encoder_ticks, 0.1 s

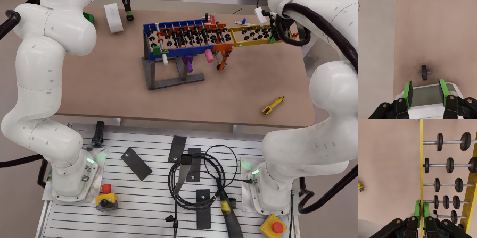R joints -7 -8 8 -126 6 117 -106, 500 -376 153, -3 9 -100, 96 27 0, 5. L joints -18 34 10 -80 -6 115 68, 705 263 75, 0 0 -100, -97 -24 0, 46. Camera -258 -27 1010, 40 1 -92, 6 -100 1
1973,1954,2143,614,2120,3383,842,5,1844,2433,2157,1138,1975,3359,2822,46

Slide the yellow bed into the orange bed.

1977,1948,2148,607,2123,3385,850,0,1844,2433,2158,1138,1975,3360,2822,46
